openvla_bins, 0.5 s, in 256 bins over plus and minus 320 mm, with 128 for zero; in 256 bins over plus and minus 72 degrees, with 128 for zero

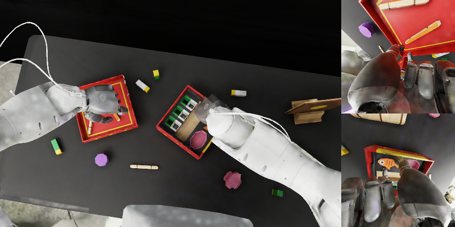R 134 28 978, 30 27 92, 32 88 -36, 38, tips -52 -70 197, -48 -117 197, -26 -77 96, -8 -80 90, 10 -87 79. L -179 8 971, 8 29 95, 83 -55 10, 20, tips -45 81 192, -44 109 192, -25 79 99, -6 81 93, 14 87 84. Camera 1030, 0 -19 -98

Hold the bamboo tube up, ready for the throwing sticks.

128 127 120 128 128 128 113 128 128 128 128 127 128 128 128 128 128 128 128 128 128 128 128 128 128 128 128 128 58 128 128 128 128 128 128 128 128 128 128 128 128 128 128 128
